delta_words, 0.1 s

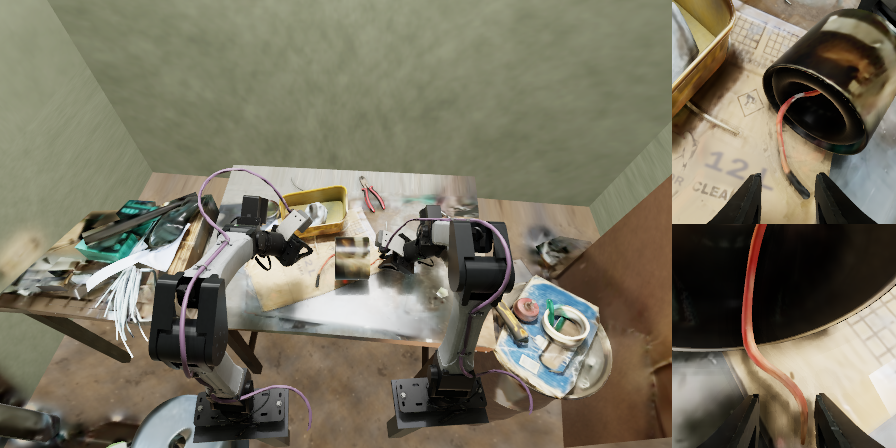R 136 905 497, -69 72 11, 17 1 99, 27. L -81 797 477, 65 69 31, 62 -25 -75, 27. Camera 933, 0 82 57, 100 0 0

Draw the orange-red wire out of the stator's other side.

R right 5 up 12 near 2 tipleft 1 open 1 L down 2 near 1 tipaway 0 open 1
